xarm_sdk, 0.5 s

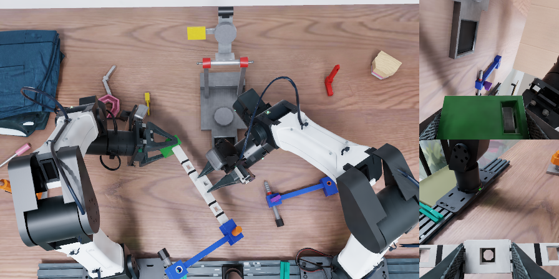R 189 61 144, -51 79 -33, 84 54 -1, 34. L 283 149 109, 6 -91 -40, 20 -39 90, 54. Camera 22 55 891, 33 0 -94, -1 -100 0
right.set_servo_cartesian([188.8, 60.9, 143.6, -177.4, -71.0, 120.1])
right.set_gripper_position(315)
left.set_servo_cartesian([283.3, 149.0, 108.9, 114.1, 9.3, 7.8])
left.set_gripper_position(502)

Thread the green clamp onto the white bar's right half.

right.set_servo_cartesian([205.3, 62.3, 128.3, -177.3, -70.5, 118.8])
right.set_gripper_position(0)
left.set_servo_cartesian([296.7, 146.8, 113.8, 113.3, 9.3, 3.9])
left.set_gripper_position(406)
